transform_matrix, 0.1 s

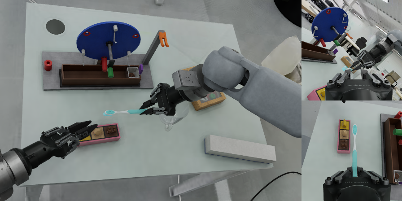R 493 -80 85, 4 41 -91, 99 12 9, 12. L 430 81 150, 50 -86 -9, -58 -41 71, 27. Camera 161 195 880, 40 -33 -86, -13 -94 31
right matrix: -0.144 0.989 0.038 0.493 0.905 0.117 0.409 -0.080 0.400 0.093 -0.912 0.085; gripper: 0.012
left matrix: 0.644 -0.577 0.501 0.430 0.300 -0.412 -0.860 0.081 0.703 0.705 -0.092 0.150; gripper: 0.027

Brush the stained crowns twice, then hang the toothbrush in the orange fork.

right matrix: -0.357 0.933 -0.045 0.507 0.888 0.354 0.293 -0.080 0.289 0.065 -0.955 0.082; gripper: 0.000
left matrix: 0.646 -0.576 0.501 0.430 0.301 -0.411 -0.861 0.081 0.702 0.706 -0.092 0.150; gripper: 0.028
